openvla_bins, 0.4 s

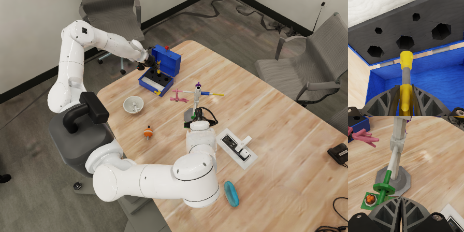R 130 22 1070, 9 -23 97, 99 -8 -11, 0. L -103 -327 1358, 47 13 87, -58 -71 41, 13. Camera 1146, 0 -51 -86

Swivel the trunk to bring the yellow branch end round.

137 113 137 123 121 136 0 128 128 128 128 128 128 21
